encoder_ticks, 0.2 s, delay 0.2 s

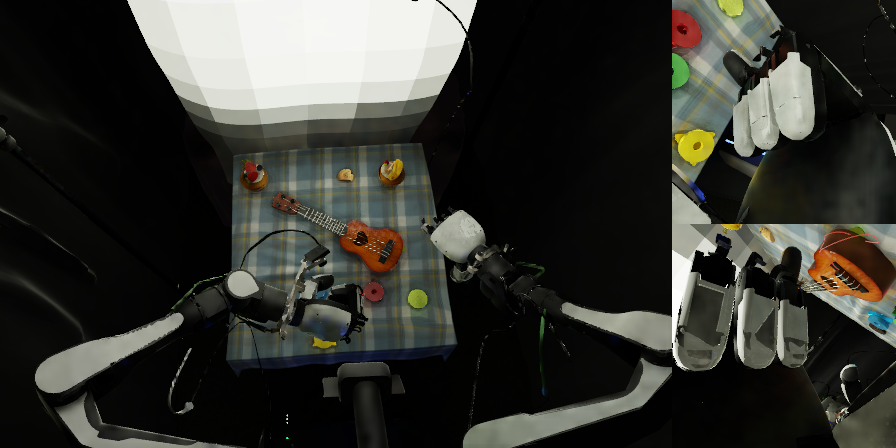R joints -55 -39 47 6 43 -73, 403 -220 67, 2 42 -91, -87 -44 -22, 93, tips 37 135 71, 40 13 87, 26 79 3, 39 82 -12, 57 74 -22. L joints 25 -50 43 100 -51 54, 307 7 130, 49 -33 -81, -60 -80 -3, 52, tips 21 -112 82, 23 -37 89, 19 -76 14, 35 -76 4, 52 -75 -7. Camera 71 33 1095, 37 -2 -93, -6 -100 -1
1424,1610,2584,2117,2536,1220,93,37,135,71,40,13,87,26,79,3,39,82,-12,57,74,-22,2328,1476,2536,3187,1464,2664,52,21,-112,82,23,-37,89,19,-76,14,35,-76,4,52,-75,-7

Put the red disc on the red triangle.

done
